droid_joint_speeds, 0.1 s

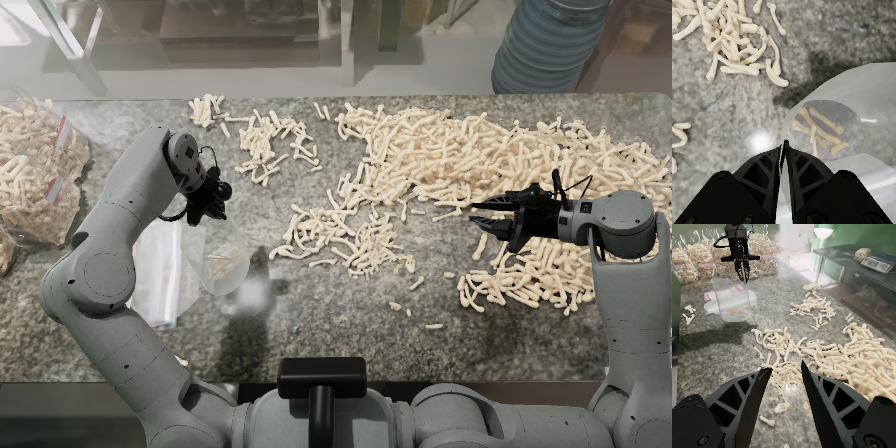R joints -124 -2 147 -95 55 34 78, 398 -294 371, 38 75 -54, 89 -45 0, 32. L joints -40 -57 65 -71 -58 -8 -72, 483 253 199, -5 -20 -98, -97 25 0, 4. Camera -23 -37 1195, 44 2 -90, 0 -100 -2

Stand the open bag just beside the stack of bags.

[0.00, 0.00, 0.00, 0.00, 0.00, 0.00, 0.00, 0.60, 0.06, 0.00, 0.02, 0.01, 0.01, -0.02, 0.05, 0.98]
